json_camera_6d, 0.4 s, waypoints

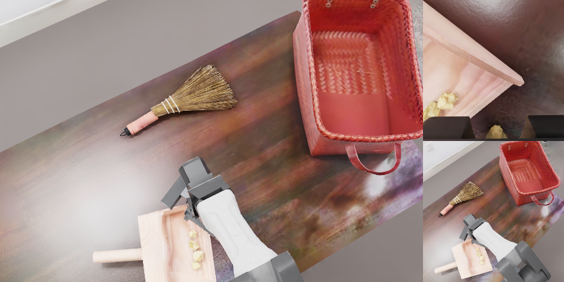R 36 210 979, 1 35 94, 58 -76 28, 17. Camera 1005, 0 -33 -94
{"arm": {"position": [0.036, 0.210, 0.979], "rotation": [-0.815, -0.542, 0.207, 0.580, -0.764, 0.282], "gripper": 0.017}}

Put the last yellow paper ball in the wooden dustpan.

{"arm": {"position": [0.034, 0.191, 0.935], "rotation": [-0.815, -0.546, 0.195, 0.580, -0.767, 0.274], "gripper": 0.011}}
